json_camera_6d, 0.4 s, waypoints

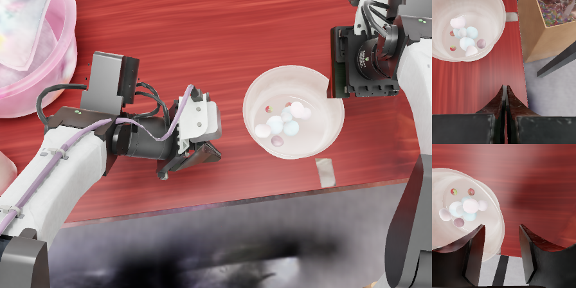R 201 -86 851, -22 -5 97, 97 -6 22, 43. L -3 16 806, 90 11 42, 6 93 -37, 0. Camera 860, -2 -36 -93
{"right": {"position": [0.201, -0.086, 0.851], "rotation": [-0.048, -0.997, -0.063, 0.975, -0.060, 0.215], "gripper": 0.043}, "left": {"position": [-0.003, 0.016, 0.806], "rotation": [0.431, -0.363, -0.826, 0.064, 0.926, -0.373], "gripper": 0.000}}

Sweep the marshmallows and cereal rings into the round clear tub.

{"right": {"position": [0.210, -0.088, 0.821], "rotation": [-0.042, -0.998, -0.037, 0.972, -0.049, 0.228], "gripper": 0.052}, "left": {"position": [-0.003, 0.016, 0.805], "rotation": [0.432, -0.363, -0.826, 0.064, 0.926, -0.373], "gripper": 0.000}}
